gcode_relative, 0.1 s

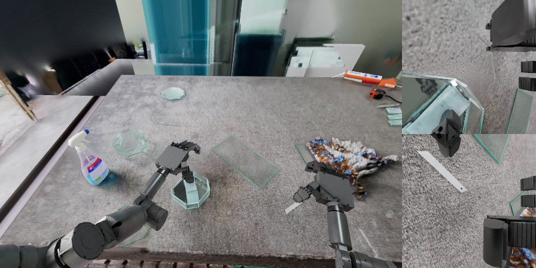R 445 -405 71, 32 20 -93, -63 78 -5, 121, tips -60 -29 152, -100 -166 147, -76 -187 143, -6 -90 65. L 575 58 37, -1 -35 -94, 100 -2 0, 122, tips -61 50 146, -92 188 127, -70 213 122, -11 105 32. Base. Camera 58 1 730, 73 0 -69, 0 -100 -1

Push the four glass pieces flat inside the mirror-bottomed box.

T1 G91 G1 X0.0 Y0.0 Z0.0 A0.0 B0.0 C0.0 S123.9
T2 G91 G1 X-0.5 Y-1.1 Z1.0 A-0.2 B-0.1 C0.1 S123.8
